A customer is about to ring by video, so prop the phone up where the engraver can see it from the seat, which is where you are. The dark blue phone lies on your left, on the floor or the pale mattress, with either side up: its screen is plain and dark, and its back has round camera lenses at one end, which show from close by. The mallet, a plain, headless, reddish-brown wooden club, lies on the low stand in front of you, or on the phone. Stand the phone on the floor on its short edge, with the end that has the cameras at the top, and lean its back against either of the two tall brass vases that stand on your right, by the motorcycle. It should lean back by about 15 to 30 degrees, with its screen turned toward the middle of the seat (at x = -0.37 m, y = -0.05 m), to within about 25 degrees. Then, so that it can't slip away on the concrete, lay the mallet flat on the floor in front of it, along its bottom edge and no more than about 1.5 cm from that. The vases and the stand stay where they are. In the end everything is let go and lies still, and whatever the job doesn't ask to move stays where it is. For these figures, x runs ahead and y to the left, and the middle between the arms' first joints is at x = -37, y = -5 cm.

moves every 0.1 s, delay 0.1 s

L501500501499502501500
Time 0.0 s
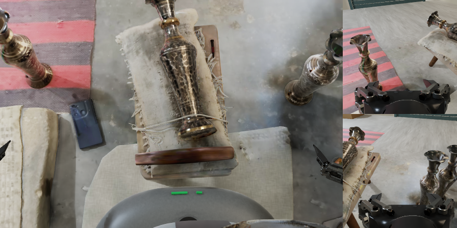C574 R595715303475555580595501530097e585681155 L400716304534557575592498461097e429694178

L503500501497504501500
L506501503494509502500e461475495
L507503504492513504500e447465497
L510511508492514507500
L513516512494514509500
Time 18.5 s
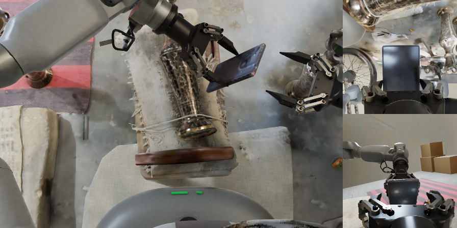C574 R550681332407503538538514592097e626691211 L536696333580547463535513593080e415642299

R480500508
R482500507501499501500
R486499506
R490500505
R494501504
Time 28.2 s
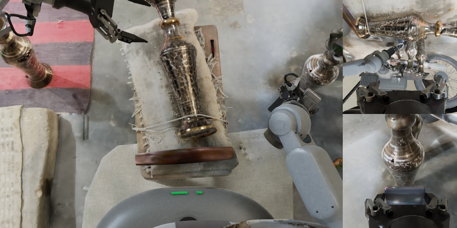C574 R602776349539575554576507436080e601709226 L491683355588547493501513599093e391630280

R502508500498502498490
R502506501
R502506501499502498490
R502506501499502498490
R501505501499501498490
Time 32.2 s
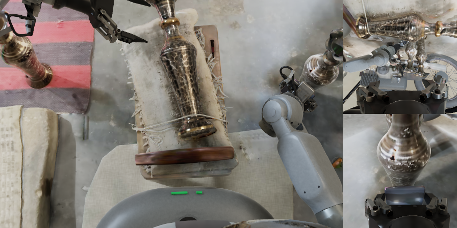C574 R607786354545575549573500432080e597709235 L491683355588547493501513599093e392628280

R501503503
R502504503
R502505503
R502505503
R501504503
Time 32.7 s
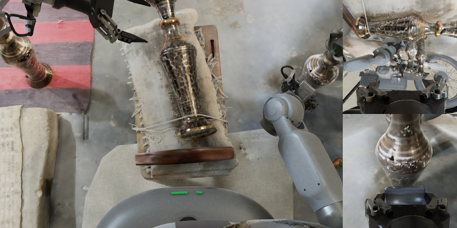C574 R608788355545575549573500432080e597709236 L491683355588547493501513599093e392628280

R501504502
R501504502
R501504503e504498505
R500500500
R500500500
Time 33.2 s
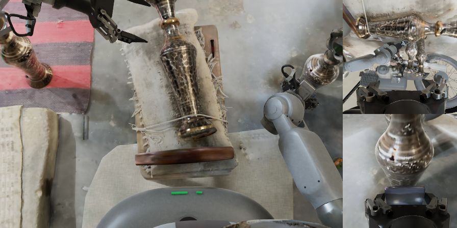C574 R609789356545575549573500432080e597709237 L491683355588547493501513599093e392628280

hold
hold
hold
R500500501500500500514
R500500501500500500514
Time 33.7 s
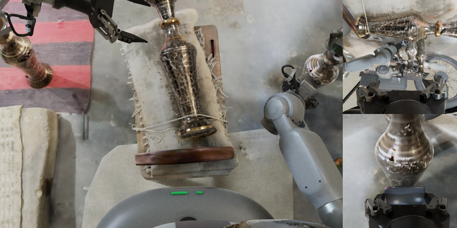C574 R609789356545575549573500432081e598709237 L491683355588547493501513599093e392628280

R500500500500500500512
hold
R500502499
R500502499
R500502499
R500502499
R500502499
hold
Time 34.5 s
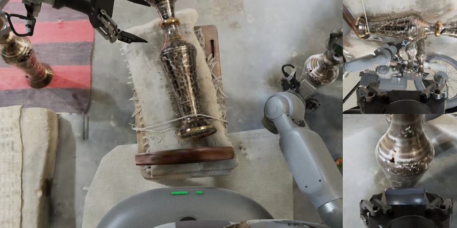C574 R609789357545575549573501432093e598709237 L491683355588547493501513599093e392628280

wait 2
R496494496
R493489492
R485476485501499500500
R481467480502497500500
R478462478504492499500
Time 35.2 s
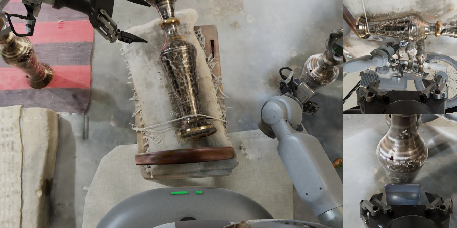C574 R605783352545574549574500432093e599709232 L491683355588547493501513599093e392628280

R481461476505488498500
R483463474507484497500e527487454
R484463475508482497500e531480453
R485464473507482497500
R486462475508482496500
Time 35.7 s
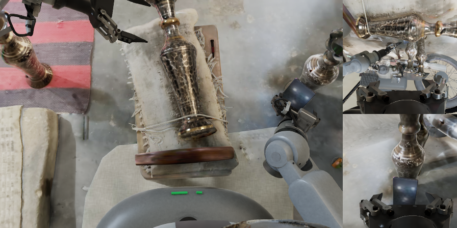C574 R596765339533567567588503453093e612702212 L491683355588547493501513599093e392628280

R485465474507482497500
R485468474506481497500
R488472480503481497496
R491478482500481498500e535454489
R493480486499481499494e534452495
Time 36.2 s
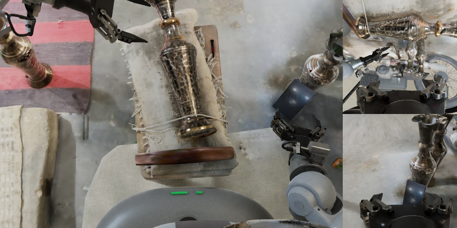C574 R588750328510559580599503485092e632681200 L491683355588547493501513599093e392628280

R494483487498481499500
R494483489498481498495
R494484488497480498500
R493484488497480498495
R494484489498480498500
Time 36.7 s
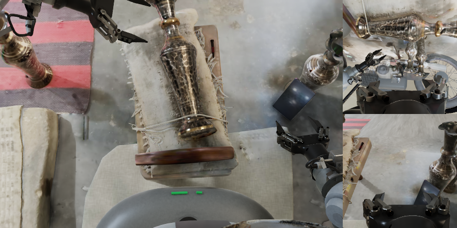C574 R582743321482562576598504520085e647653206 L491683355588547493501513599093e392628280

R492485488497480499495
R493485489497480498500e505391602
R491485489497478497500e491407590
R493491483496477495500
R497492484496480497495
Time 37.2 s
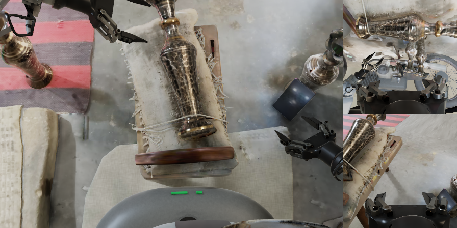C574 R576735316457565562585505553079e651612236 L491683355588547493501513599093e392628280

R496491485496481498495
R496489487497481498494
R495488487497481498500
R495488489497481498495
R495488489498481498500
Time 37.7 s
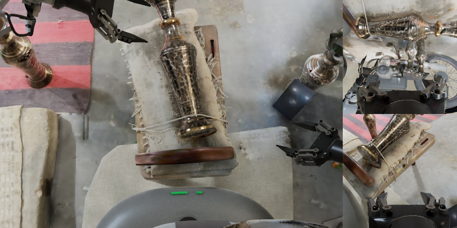C574 R571730308439569538560509579072e644595246 L491683355588547493501513599093e392628280

R494488491499482499500e492487506
R492488490498482499500e494491505
R482492491500482496500
R472495493503483494500
R463499491505486494500
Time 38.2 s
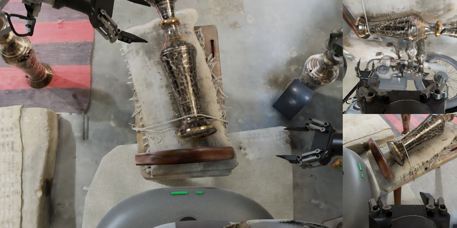C574 R564725302433573516531509595070e640589251 L491683355588547493501513599093e392628280

R461502492506489494500
R460502489505490495500e494504519
R461502490505489494500e493506521
R460502491505489494500
R459501491506489495500
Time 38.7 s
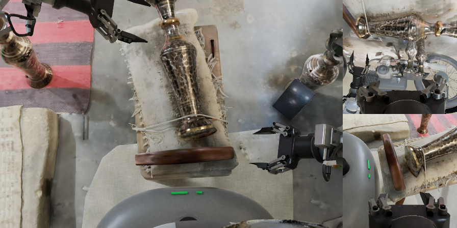C574 R547727299440579511513496599070e635590261 L491683355588547493501513599093e392628280

R474500492503493497500
R475502492503494497500
R469506494505493495500
R462505489504490495500
R475502492502493497500e486507520
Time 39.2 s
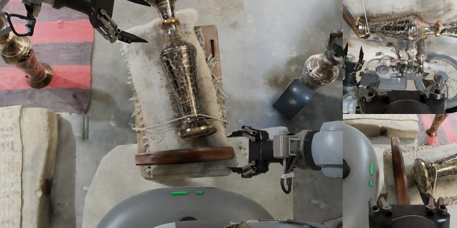C574 R532729296446583511500487599070e626591275 L491683355588547493501513599093e392628280

R479504495501496498500e490511516
R479506497501497499500
R483504497501497499500
R487505499
R487506499501499499500
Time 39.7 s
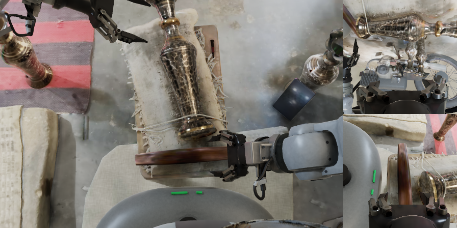C574 R522731294448585510493484599070e619595285 L491683355588547493501513599093e392628280

R488506499
R492503500
R494503500
R495504500
R495504500
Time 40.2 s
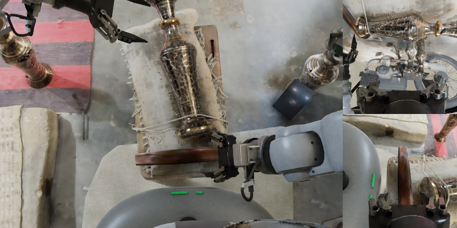C574 R517733294448585510492484598070e615598289 L491683355588547493501513599093e392628280

R495504500
R496503500
R496502500
R496502501
R497502500
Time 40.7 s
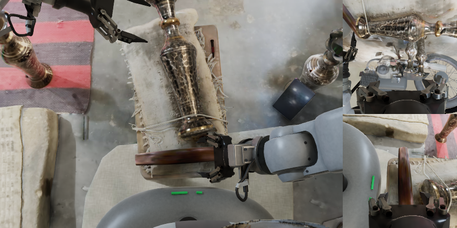C574 R515734294448585510492484598070e613600291 L491683355588547493501513599093e392628280

hold
hold
hold
R498502501
R497503501
R498503501
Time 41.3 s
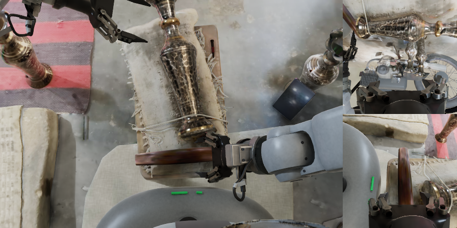C574 R514735294448585510492484598070e612601292 L491683355588547493501513599093e392628280

R497503501
R496503502
R496504502
R497503501
R497502501
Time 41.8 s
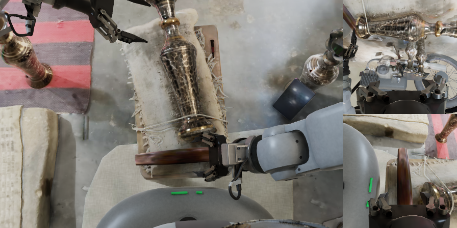C574 R513737295448585510492484598070e610603294 L491683355588547493501513599093e392628280

R496503502
R496504502
R498503501
R497502501
R496503502
